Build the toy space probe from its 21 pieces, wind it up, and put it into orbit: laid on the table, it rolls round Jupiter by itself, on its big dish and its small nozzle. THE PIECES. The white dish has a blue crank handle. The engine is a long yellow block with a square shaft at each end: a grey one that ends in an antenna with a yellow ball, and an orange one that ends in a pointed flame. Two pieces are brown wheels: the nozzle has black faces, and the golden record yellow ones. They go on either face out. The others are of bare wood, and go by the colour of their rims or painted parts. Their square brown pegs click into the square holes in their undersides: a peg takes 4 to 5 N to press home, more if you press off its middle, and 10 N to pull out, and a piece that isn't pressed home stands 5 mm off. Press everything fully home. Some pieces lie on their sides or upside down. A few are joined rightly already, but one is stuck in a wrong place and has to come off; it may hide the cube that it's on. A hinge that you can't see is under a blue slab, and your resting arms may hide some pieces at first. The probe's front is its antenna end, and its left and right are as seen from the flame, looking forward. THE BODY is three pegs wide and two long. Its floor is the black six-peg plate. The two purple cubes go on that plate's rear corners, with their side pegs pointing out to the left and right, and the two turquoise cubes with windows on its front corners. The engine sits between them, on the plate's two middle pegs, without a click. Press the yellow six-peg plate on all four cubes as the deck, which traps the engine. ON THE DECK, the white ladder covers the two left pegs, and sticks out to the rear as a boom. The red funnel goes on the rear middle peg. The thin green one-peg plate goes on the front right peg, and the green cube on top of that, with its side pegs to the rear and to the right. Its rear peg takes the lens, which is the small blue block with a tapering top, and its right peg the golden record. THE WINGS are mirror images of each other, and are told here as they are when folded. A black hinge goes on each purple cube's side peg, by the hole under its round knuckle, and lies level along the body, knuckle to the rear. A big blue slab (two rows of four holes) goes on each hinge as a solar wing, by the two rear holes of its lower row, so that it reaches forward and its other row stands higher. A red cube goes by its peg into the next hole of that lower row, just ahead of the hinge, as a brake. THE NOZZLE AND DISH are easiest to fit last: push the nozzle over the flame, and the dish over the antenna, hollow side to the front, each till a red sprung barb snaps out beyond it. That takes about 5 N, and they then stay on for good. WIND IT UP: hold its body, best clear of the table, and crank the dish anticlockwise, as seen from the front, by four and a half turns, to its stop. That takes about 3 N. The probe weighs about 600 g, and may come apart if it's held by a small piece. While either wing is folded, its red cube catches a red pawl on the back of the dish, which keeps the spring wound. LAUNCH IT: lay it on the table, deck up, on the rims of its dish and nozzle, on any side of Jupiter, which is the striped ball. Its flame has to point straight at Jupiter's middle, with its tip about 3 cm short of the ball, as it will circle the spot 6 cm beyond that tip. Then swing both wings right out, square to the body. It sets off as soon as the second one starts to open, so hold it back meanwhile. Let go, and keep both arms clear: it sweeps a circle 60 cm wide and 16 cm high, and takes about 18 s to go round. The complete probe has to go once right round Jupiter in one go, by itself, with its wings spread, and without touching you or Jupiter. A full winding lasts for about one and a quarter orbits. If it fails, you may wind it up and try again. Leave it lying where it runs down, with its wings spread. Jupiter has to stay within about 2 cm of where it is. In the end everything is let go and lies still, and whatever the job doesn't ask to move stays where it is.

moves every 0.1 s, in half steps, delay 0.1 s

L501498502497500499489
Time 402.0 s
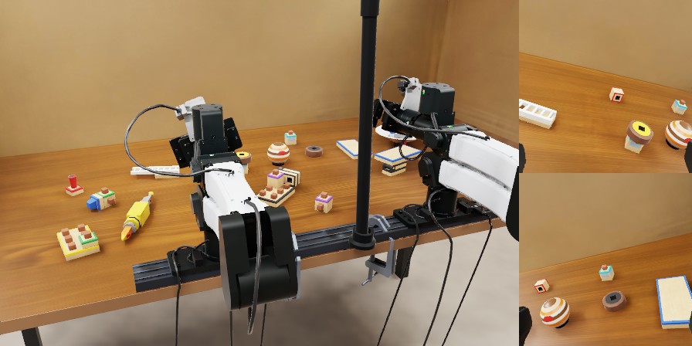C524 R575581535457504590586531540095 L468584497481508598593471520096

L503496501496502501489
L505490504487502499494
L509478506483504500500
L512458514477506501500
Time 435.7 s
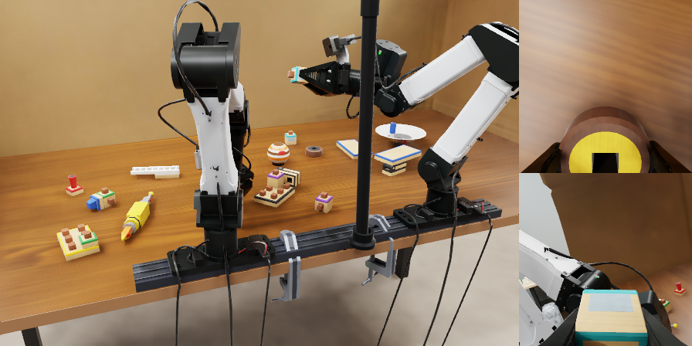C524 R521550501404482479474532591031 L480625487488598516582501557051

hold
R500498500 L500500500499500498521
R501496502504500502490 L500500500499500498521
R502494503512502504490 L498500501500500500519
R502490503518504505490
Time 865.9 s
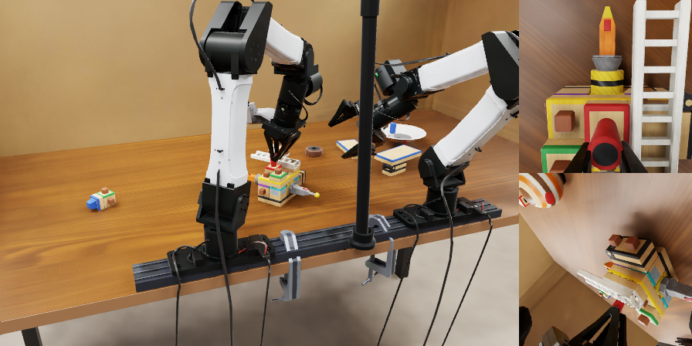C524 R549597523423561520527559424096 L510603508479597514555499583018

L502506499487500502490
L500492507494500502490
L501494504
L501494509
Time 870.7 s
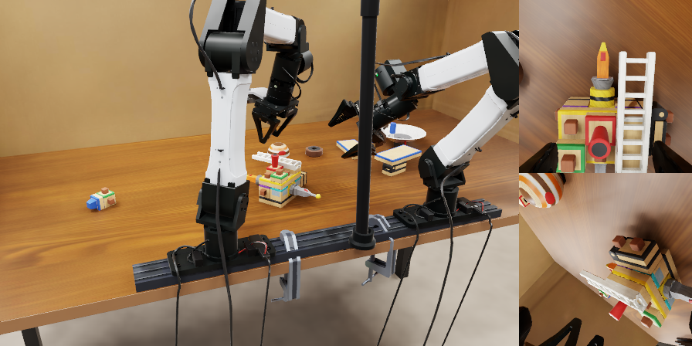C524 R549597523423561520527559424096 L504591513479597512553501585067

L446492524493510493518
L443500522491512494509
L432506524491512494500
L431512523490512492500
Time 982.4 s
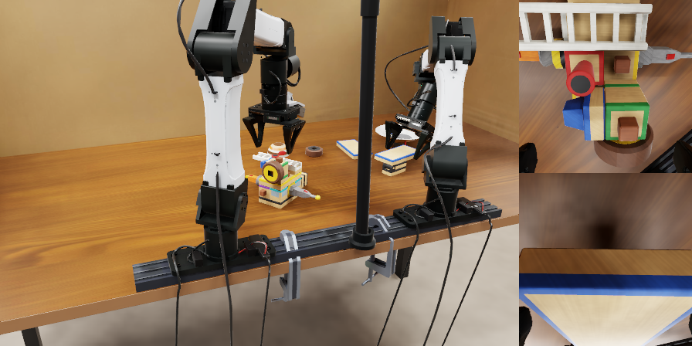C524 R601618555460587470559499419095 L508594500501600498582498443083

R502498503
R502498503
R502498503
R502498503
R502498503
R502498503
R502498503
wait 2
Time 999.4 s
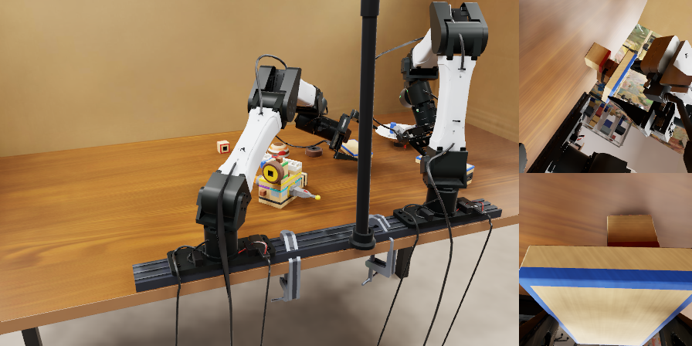C524 R617612527530589464580498560063 L575608544591529472538413533095

R495508503493496504490 L499494503
R494508502492498503490 L499494503
R495508503495498503490 L499494503
R495508503495498503490 L501494502
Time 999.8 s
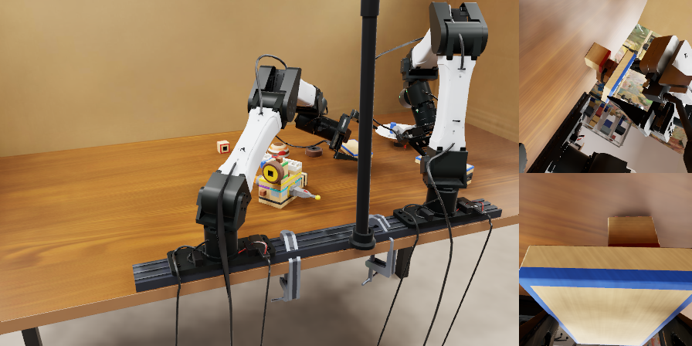C524 R617612527530588464580498560063 L575608544591529472538413533095

R495506503495498503490 L499494503
R495506503495498503490 L499494503
R495506503495498503490 L501494502
R495506503495498503490 L499494503
R495506503495498503490 L499494503
R495504503 L501494502
R496500505 L501494502
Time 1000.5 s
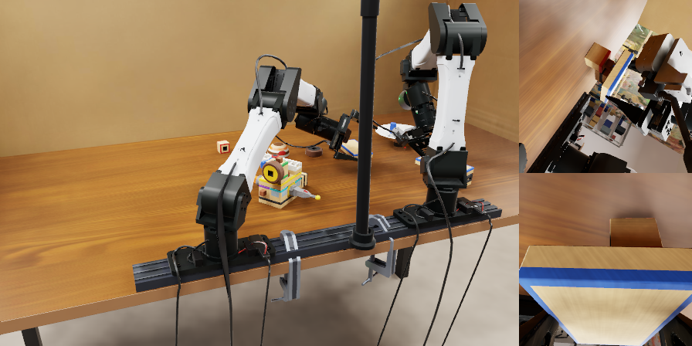C524 R617613527530588462580499561063 L575608544591529472538413533095

R497498507 L499494503
R497498507 L499494503
R497498507 L499494503
R497498507 L499494503
R497500507501496502490 L499494503
R495500506 L499494503
R495502506501494502490 L499494503
R495504506 L499494503
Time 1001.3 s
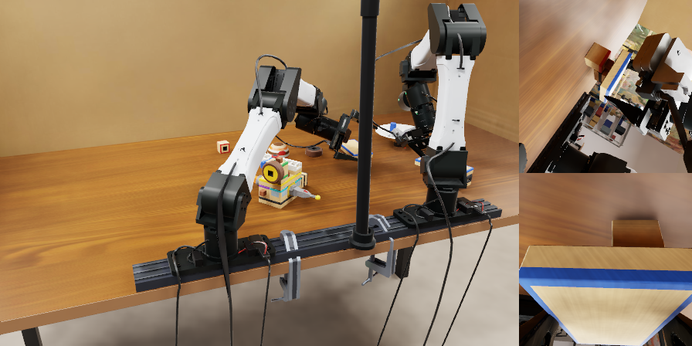C524 R617613527530588462579500561063 L575608544591529472538413533095

R496506508 L501494502
R497506507498498501490 L499494503
R497508507 L499494503
R497508509 L501494502
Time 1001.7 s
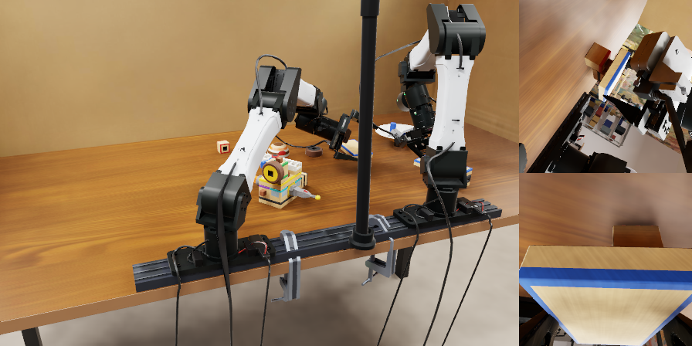C524 R616614527530587462578500562063 L575608544591529472538413533095

R495506511 L499494503
R495508511 L499494503
R496508508499500503490 L501494502
R496506505 L501494502
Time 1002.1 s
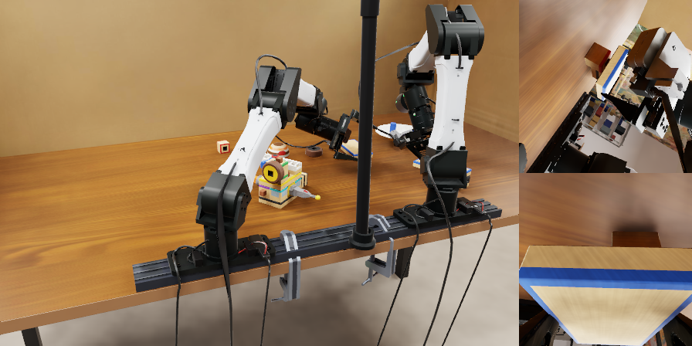C524 R616615528530587462578500562063 L575608544591529472538414533095

R497502507 L501494502
R498500508 L501494502
R498500508 L499494503
R500500507 L499494503
R499500506 L499494503
R499500506 L499494503
R499500506 L501494502
R499500506 L499494503
R499500506 L499494503
R499500506 L499494503
R499500506 L499494503
R501500504 L499494503
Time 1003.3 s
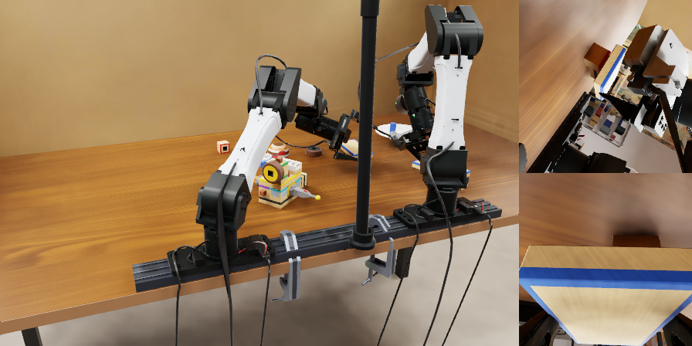C524 R616616528529587461578502562063 L575608544591529472538414533095

L499494503
L499494503
L501494502
R500504500 L499494503
R500506500 L499494503
R496512501 L499494503
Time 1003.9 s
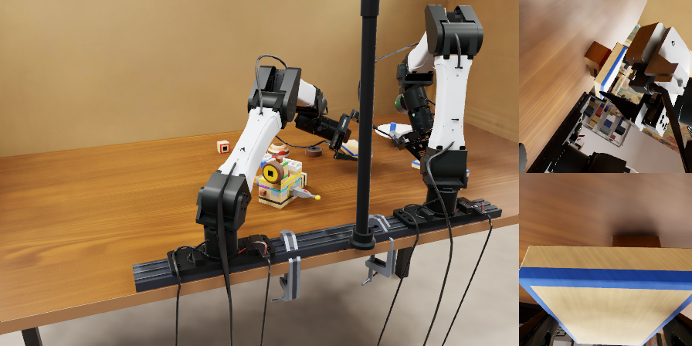C524 R615616529529588462578501562063 L575608544591529472538414533095

R491516501499500503490 L499494503
R488520501499502506490 L499494503
R485522503501502509490 L499494503
R482524502502502511490 L499494503
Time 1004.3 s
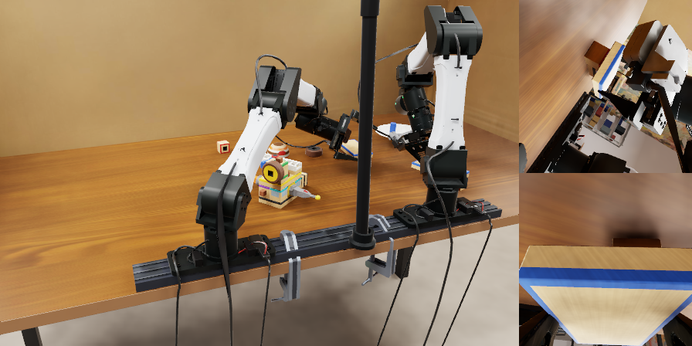C524 R615617529529588461578502562063 L575608544591529472538414533095

R478524500501502512490 L499494503
R480524499501502512490 L499494503
R480524499501504512490 L499494503
R480524499501502512490 L499494503
R480524499501502512490 L499494503
R486516497498502508490 L501494502
R491508494498502504490 L501494502
R497502492498500501490 L499494503
R502494492497500499490 L501494502
R502494492 L499494503
R501496494 L499496503
R501496494 L501496502
R501496494 L499496503
R501496494 L501496502
R501496494 L501496502
R501496494 L501496502
R501496494 L498496501
R501498497 L500496500
L501496502
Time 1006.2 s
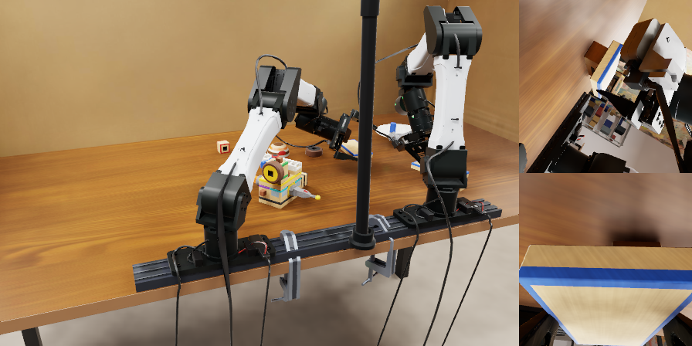C524 R615617529529588461578502562063 L575608544591529472538413533095

L500496500
L500496500
hold
R501498497500500500521 L500496500
R501498497500500500521 L500496500
R501498497500500500517
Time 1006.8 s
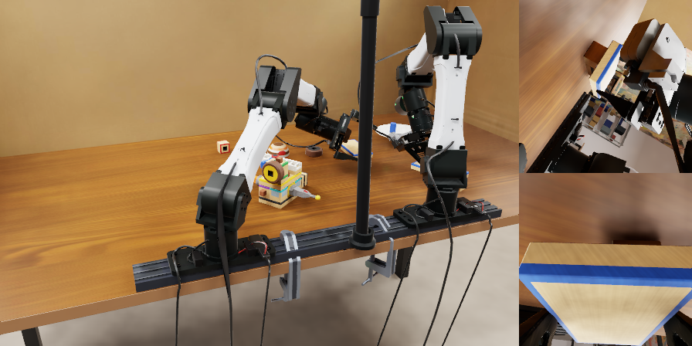C524 R615617529529587461578502562074 L575608544591529472538413533095

hold
hold
hold
hold
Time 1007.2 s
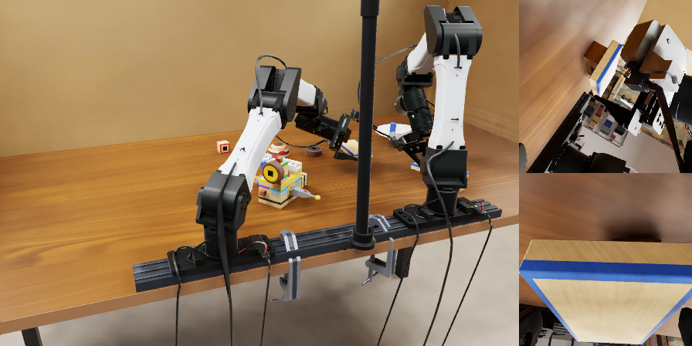C524 R615617529529587461578502562083 L575608544591529472538413533095

hold
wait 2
R498498501 L495496503502498503500
R497494502 L491496504
R495484506 L478492507502494511500
